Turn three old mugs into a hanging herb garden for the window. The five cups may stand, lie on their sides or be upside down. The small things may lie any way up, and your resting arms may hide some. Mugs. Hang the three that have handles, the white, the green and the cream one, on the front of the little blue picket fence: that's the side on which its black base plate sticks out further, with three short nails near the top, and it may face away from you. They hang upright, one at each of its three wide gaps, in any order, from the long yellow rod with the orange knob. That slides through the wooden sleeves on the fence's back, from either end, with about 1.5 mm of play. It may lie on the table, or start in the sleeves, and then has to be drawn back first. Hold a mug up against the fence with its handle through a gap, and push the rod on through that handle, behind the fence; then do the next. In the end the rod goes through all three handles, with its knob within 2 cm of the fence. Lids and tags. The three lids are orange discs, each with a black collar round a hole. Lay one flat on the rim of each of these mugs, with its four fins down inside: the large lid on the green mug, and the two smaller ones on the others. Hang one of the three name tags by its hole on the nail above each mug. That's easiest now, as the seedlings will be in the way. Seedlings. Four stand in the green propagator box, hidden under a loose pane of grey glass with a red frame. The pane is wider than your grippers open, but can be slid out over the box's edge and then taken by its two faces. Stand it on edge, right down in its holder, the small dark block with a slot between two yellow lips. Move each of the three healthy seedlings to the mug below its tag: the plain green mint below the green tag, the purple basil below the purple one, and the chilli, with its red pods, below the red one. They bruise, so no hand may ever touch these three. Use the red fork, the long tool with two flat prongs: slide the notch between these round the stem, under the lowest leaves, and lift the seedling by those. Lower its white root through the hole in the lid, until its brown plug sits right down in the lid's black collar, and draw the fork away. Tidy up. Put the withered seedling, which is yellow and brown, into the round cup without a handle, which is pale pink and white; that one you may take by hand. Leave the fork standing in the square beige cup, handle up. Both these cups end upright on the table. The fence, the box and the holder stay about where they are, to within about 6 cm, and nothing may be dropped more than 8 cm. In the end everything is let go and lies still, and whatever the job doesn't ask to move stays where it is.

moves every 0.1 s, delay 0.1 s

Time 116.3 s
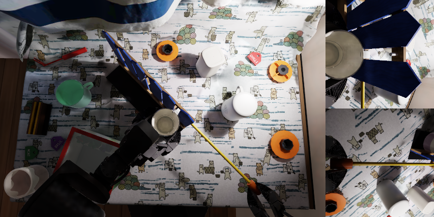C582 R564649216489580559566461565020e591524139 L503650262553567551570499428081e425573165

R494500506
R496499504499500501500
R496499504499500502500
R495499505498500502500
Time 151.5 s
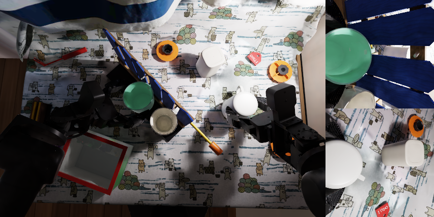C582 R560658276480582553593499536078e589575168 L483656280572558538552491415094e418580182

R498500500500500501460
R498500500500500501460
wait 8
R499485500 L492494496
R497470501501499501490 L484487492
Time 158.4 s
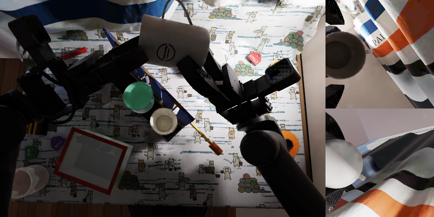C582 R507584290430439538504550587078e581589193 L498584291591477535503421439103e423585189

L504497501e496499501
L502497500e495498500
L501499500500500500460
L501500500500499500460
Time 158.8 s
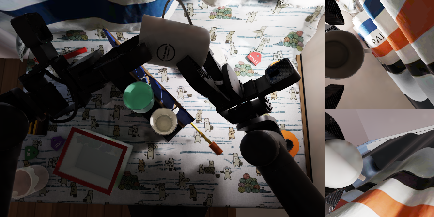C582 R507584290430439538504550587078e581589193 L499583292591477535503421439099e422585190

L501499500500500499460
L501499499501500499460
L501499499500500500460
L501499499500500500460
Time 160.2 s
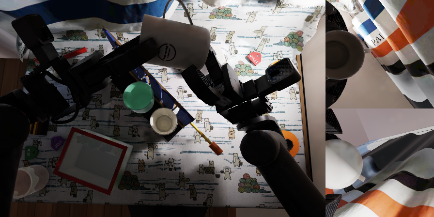C582 R507584290430439538504549587106e581589193 L499583292590476536504421439080e423585190

hold
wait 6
R510509495
R520517489
R525525485499501497500
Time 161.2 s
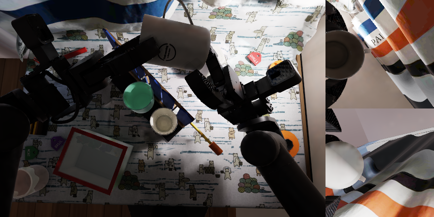C582 R511587288431438537504549587107e582588191 L499583292590476536504421439080e422585190

R525526483499503495500
R524531472500508487500 L492501497501502503490
R524536462501512480500 L484503494502503506490e478491503
R525537456501513477500 L473507492503505510490
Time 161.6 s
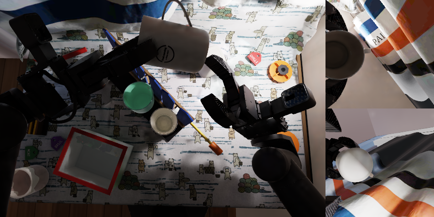C582 R520599278425450544521545587107e586584182 L496584291592480533505422437080e418583190

R524536457500514477500 L467509489503506512490
R524537458499514477460 L456513487503508518490
R524538457498513476460 L448516484503510522490
R526538457496512475460 L448522488504509525490
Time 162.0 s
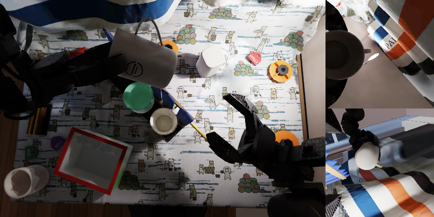C582 R529613261423477559551531580089e589573165 L480588285598500521515428432080e403574193

R527537457494511475460 L452529491504508527490
R527537458492508475460 L459535495505506528490
R526537459490506474460 L464539499506504528490
R527537460488504474460 L471542502507503528490
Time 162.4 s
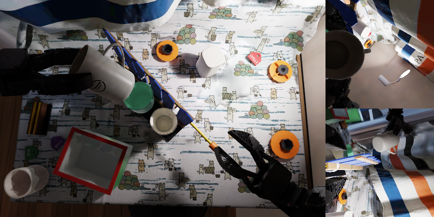C582 R539629245428512569570515570035e589560152 L462603283592538514535444425080e390562195

R527537460487502474466 L474543504507502527490
R518537473489499478478 L479545507508502526490e494493505
R509536485490497482492e505487495 L482548509509501527490
R504526495493498487500e507494500 L496550512509500523490
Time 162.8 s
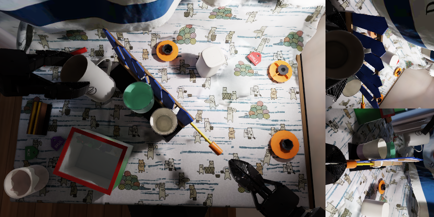C582 R546646233438546564573503569000e589550145 L452622288570569521551472419080e387558197

R501516495495498491500 L507552512509499520490
R499507497498498496500 L513547509507499515490
L515539507505499511490
L510529506504499508490
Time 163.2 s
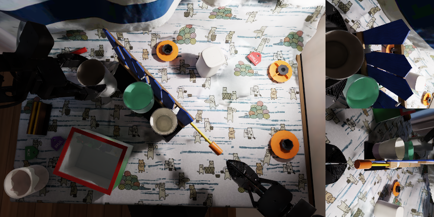C582 R546650233440553560571501570000e590549145 L454639292552580530557493418080e389562201

L507521503502499506490
L502511502501499503490
L500504501
L497502501
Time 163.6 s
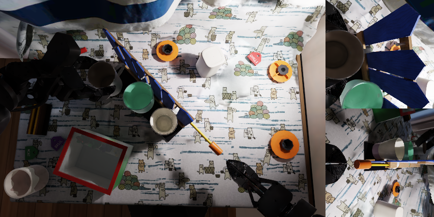C582 R546650232440553560571501570000e590549145 L457646294547582533557500418080e392566203

L497502500
L497502500
L497502500
L497502500
L497501500
L498501500
hold
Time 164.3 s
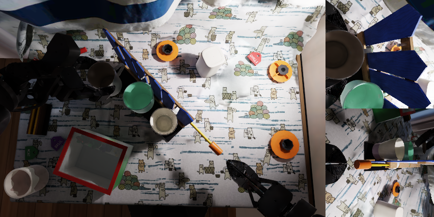C582 R546650232440553560571501570000e590549145 L457646294547582533558500418080e392566203

hold
L501501503
L503501506501500499490
L505500507
L504501505501500499490
L504500504
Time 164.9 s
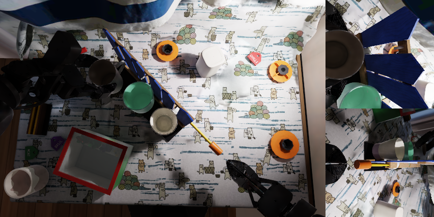C582 R546650232440553560571501570000e590549145 L458646296547581534558501418080e393567204

L504501504
L505500505
L505500504
L506500504
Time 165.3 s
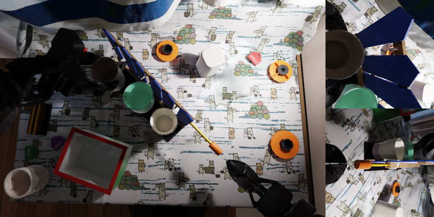C582 R546650232440553560571501570000e590549145 L459646298548581535558501418080e394569205

L506501505
L506500504
L506500504
L506500505
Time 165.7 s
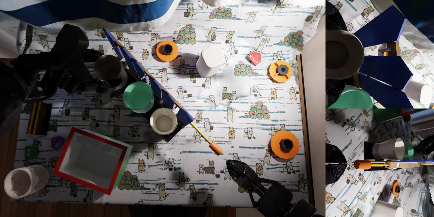C582 R546650232440553560571501570000e590549145 L462646300548581535558501419080e395570208

L506500505
L503500502
hold
hold
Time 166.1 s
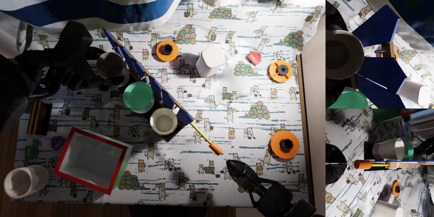C582 R546650232440553560571501570000e590549145 L463646301547581535558501419080e396571209

hold
R498500502
R496500504
R495500506
R496499505
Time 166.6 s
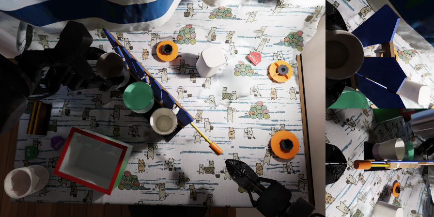C582 R546650233440553560571500571000e590549146 L463646301548581535558501418080e396571209

R496499505
R495499506500501500500
R494499507e504501502
R495498506e506500502
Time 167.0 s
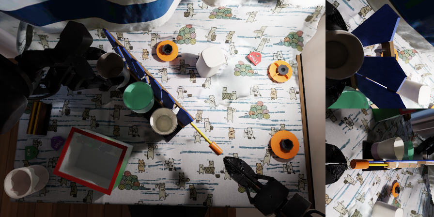C582 R544650235441553560572500570000e590550146 L463646301548581534558501418080e396571209

R495499505
R495499506
R494499507
R495499505
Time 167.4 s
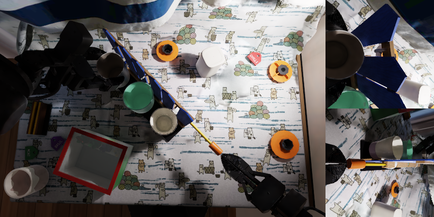C582 R542650237440553560571500570000e591551147 L463646301548581534558501418080e396571209

R495499505
R495498506
R493497508
R495498506
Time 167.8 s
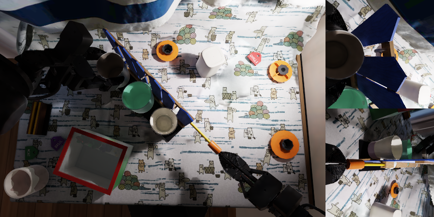C582 R541650239441554560571500570000e590552147 L463646301548581534558501418080e396571209

R495498506
R494498507
R493498508e503502503
R494498506e504501503
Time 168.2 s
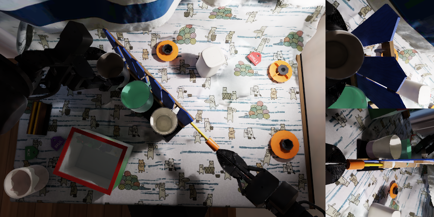C582 R539650241441554560572500570000e590553147 L463646301548581534558501418080e396571209

R495498505
R494498506
R493497508
R495497506
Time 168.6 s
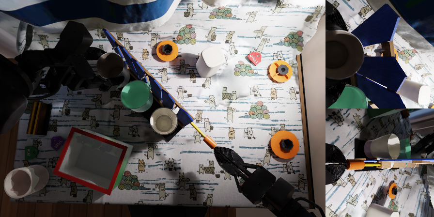C582 R538650242441554560571500570000e590554148 L463646301548581534558501418080e396571209

R495497506
R494498507
R492498508
R494498506
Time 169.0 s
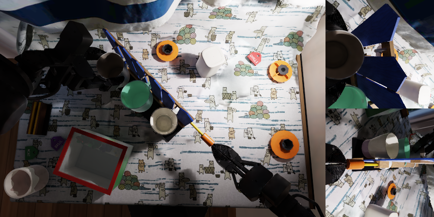C582 R536650244441554560571500570000e590555149 L463646301548581534558501418080e396571209

R495498506
R494498506
R493497507e503503503
R494497506e504502503
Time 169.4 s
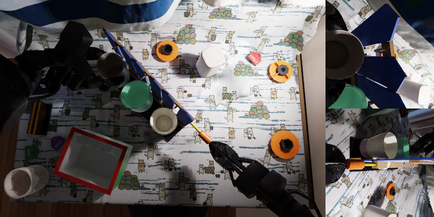C582 R534651246441554560572500570000e589556149 L463646301548581534558501418080e396571209

R494497506
R494498507
R494498507
R495497506
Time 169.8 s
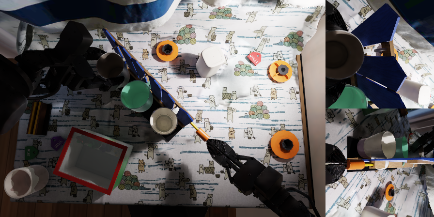C582 R533650247441554560571500570000e590557150 L463646301548581534558501418080e396571209

R495497506
R494498507
R493498507
R494498506
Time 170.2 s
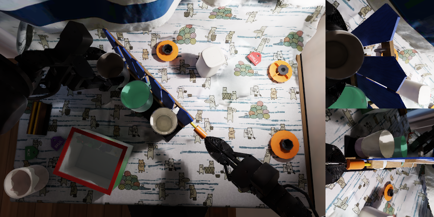C582 R531651249441554560571500570000e589559151 L463646301548581534558501418080e396571209

R494497506
R493497507
R493497507e503504504
R495497506e504502504
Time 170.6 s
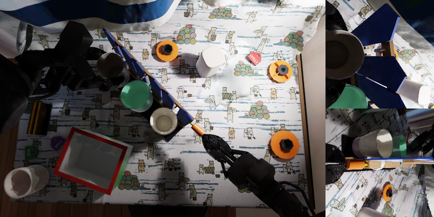C582 R529650251441554560572500570000e589560151 L463646301548581534558501418080e396571209

R497498503
R498498502
R498498502
R499498501
R499498501
R499498501
R499498502
R499498501
R499498501
R499498501
R499498501
R499498501
hold
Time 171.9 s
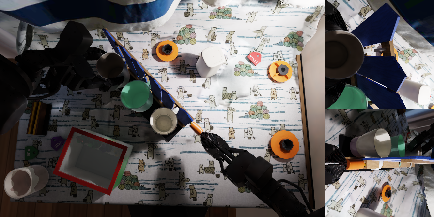C582 R529650252441553560571500570000e589560152 L463646301548581534558501418080e396571209

hold
hold
L500502501
L500503501
L500504501
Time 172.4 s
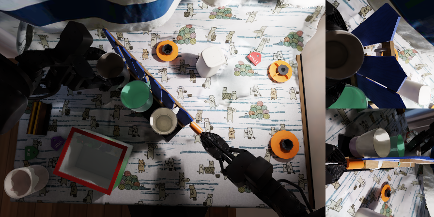C582 R528650252441553560571500570000e589560152 L463647301548581534558500418080e396571209

L499503501
L499502501501500500516
L499502500501500500516
L499502500500500500514
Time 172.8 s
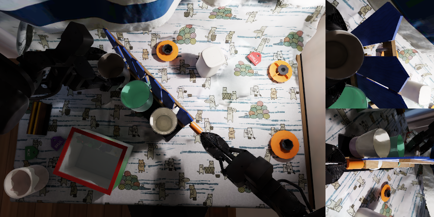C582 R528650252441553560571500570000e589560152 L463647301548580535558501418084e396572209

L498502500500500501507
hold
hold
hold
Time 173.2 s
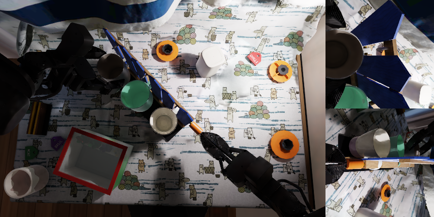C582 R528650252441553560571500570000e590559152 L463648301548581535558501418095e396572209

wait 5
R511495498498502500500
R522489495497504500500
R525481509494508502500
R522476524491512504500
R514477536493513503540
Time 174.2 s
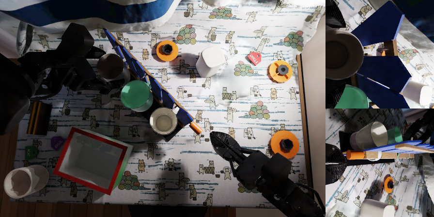C582 R536643256446556562579510560000e589557150 L463648301548581535558501418095e396572209

R508486537495512501540
R505490531497510501540
R503496532497508499540e498521515
R504503535496509497540e499527522
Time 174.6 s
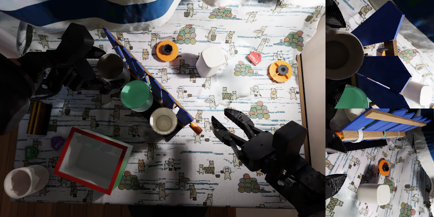C582 R539640267455561565588515546048e585563152 L463648301548581535558501418095e396572209

R501501537497508497540
R499502537497506497530
R499504539497504496518
R500503539497503495508e499531541
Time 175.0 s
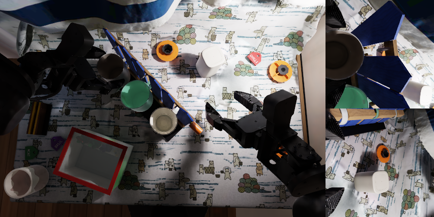C582 R540642279464567565592513538088e583573161 L463648301548581535558501418095e396572209

R501505538496501494500e504530548
R501507538495498493500
R501506536496498493500
R501502525498499496500
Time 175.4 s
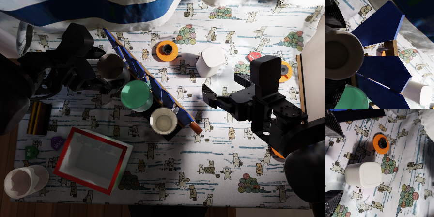C582 R540645295471575560593507536093e582584180 L463648301548581535558501418095e396572209

R500502519498499497500
R501505517497498496500
R501503518497498496500e507506532
R502503515497498497500e509504528
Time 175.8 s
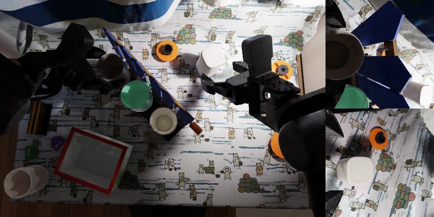C582 R539647301473578556592505538093e582588192 L463648301548581535558501418095e396572209

R504502513498498497500
R502502510499499497500
R501503508
R502503507498499498500
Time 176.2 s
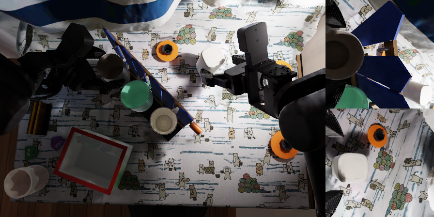C582 R540647305475580554592502540093e584589200 L463648301548581535558501418095e396572209

R502503508498499498500e506500517
R501501509
R504502505
R503501501
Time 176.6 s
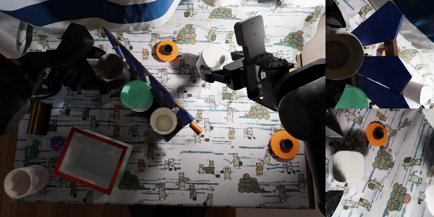C582 R540648308475581553591502540093e584590203 L463648301548581535558501418095e396572209

R502501500
R502501500
R502501500
R502501500
R502501500
R502501500
R502501500
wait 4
R499506504
R498512508499501499500
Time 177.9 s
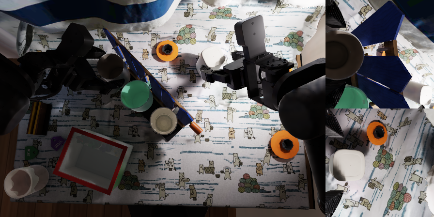C582 R540649308476581553592501540093e584590204 L463648301548581535558501418095e396572209

R496514508
R494513509500501500500
R495513507
R495511505500501501500
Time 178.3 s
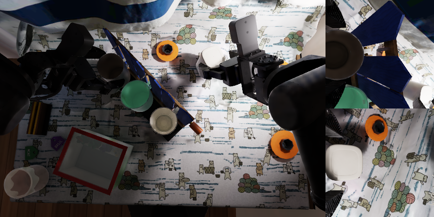C582 R540654312478582553592500539093e583590207 L463648301548581535558501418095e396572209

R496508505
R497505503e504499506
R497504503500501500500e505499506
R500505504
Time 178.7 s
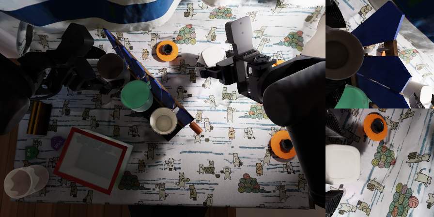C582 R539657313478582553593501537093e583590209 L463648301548581535558501418095e396572209

R497506503
R497506503
R497505503500501500500
R497502502
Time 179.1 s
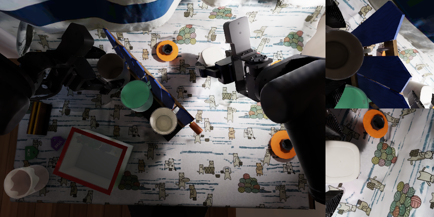C582 R539659315479582553593500537093e583590210 L463648301548581535558501418095e396572209

R496500500e502499502
R498500500500500501460e504499502
R500500500500499500460
R499500500500500500460
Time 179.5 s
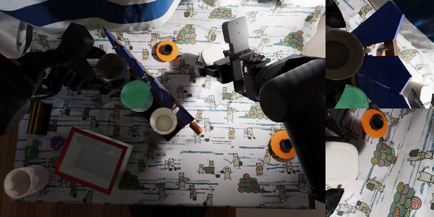C582 R538660315479582553593500537070e583590210 L463648301548581535558501418095e396572209

R498500500500500500460
R498500500500500501460
R498500499500500501460
R499500499500500500460
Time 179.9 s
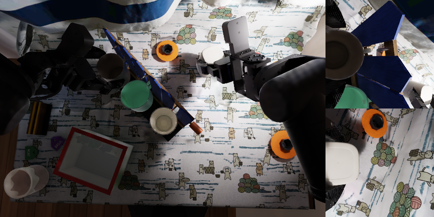C582 R538660315479582553593501537068e583590210 L463648301548581535558501418095e396571208

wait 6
R498485499500500501490 L494490496
R497469498500500502490 L488481492
R496465497503500509490 L485475491
R497471492504500515490 L486475489
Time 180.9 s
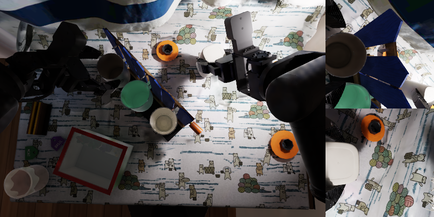C582 R536650314473580554593506537068e584590208 L459642298548581535558501418095e393567206

R501478486504500516490 L486476483496499496500
R500477488504500518490 L486478476492497493500
R498477487504501518490 L494477478493497488500
R500477488504502518490 L505475480495498483500
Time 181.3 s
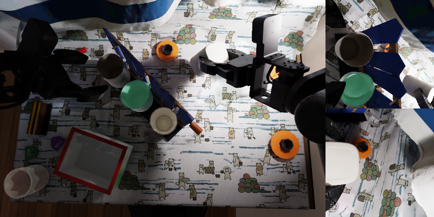C582 R534641309456569557589525539068e588588198 L455633291553579530559491420095e389562200

R498477485504501518490 L514476484498498481500
R501477485504501518490 L519477487500498481500
R501476483504501518490 L524478488501499480500
R502476483504501518490 L526480489502499480500
